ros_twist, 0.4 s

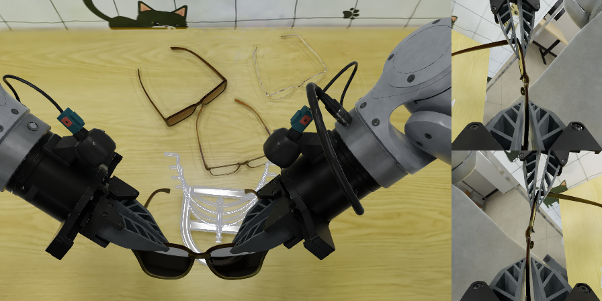R 163 -24 364, -46 72 -52, 78 5 -62, 4. L 161 61 357, -45 -78 -43, -78 12 61, 4. Camera 99 -10 849, 32 0 -95, 0 -100 0

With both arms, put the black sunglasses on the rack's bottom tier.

right_twist: {linear: {x: -0.037, y: -0.055, z: -0.095}, angular: {x: 0.00, y: 0.08, z: 0.03}}
right_gripper: {position: 0.000}
left_twist: {linear: {x: -0.039, y: -0.054, z: -0.095}, angular: {x: 0.02, y: 0.08, z: 0.04}}
left_gripper: {position: 0.000}
